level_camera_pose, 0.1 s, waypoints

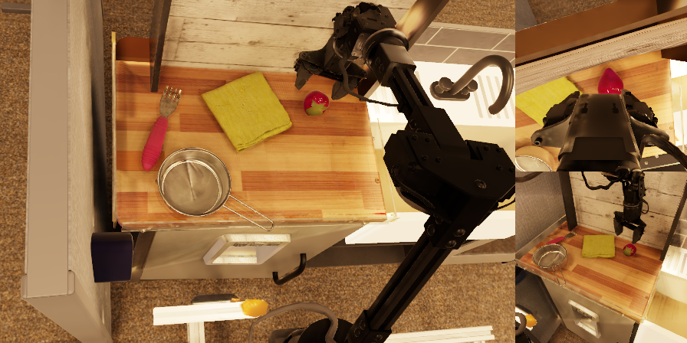R 265 632 406, 0 100 2, 99 1 -16, 47. Camera 704, 24 90 37, 96 -26 0
R566658351500600502599501484047

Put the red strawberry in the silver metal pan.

R568658352499600502599501483047
